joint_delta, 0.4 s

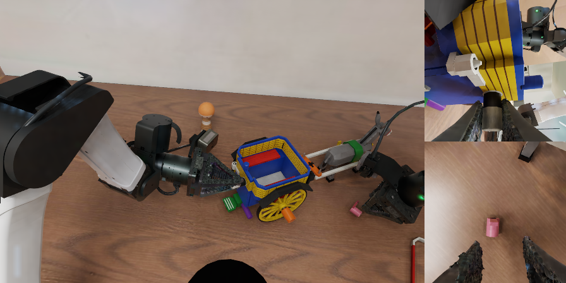R joints -23 103 60 -38 -21 -74, 334 -327 55, 29 26 -92, 78 -62 7, 35. L joints -17 120 46 51 74 -56, 319 -22 106, -6 -99 -12, -21 -10 97, 15. Camera -25 2 567, 70 4 -71, 9 -100 3

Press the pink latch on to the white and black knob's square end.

R514514451563510591501 L500500500500500500494
